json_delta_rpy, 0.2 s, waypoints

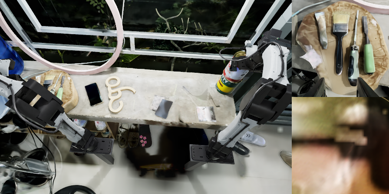R 387 -431 211, 36 -1 -93, 0 -100 1, 98. L 194 607 249, 56 8 -82, 17 -98 3, 36. Camera -182 16 845, 50 3 -86, 7 -100 0

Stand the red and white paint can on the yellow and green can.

{"right": {"position": {"x": 0.6, "y": -0.1, "z": -2.4}, "rotation": {"roll": 0.0, "pitch": 0.4, "yaw": 0.0}}, "left": {"position": {"x": 0.0, "y": -0.1, "z": 0.1}, "rotation": {"roll": 0.0, "pitch": 0.1, "yaw": 0.0}}}
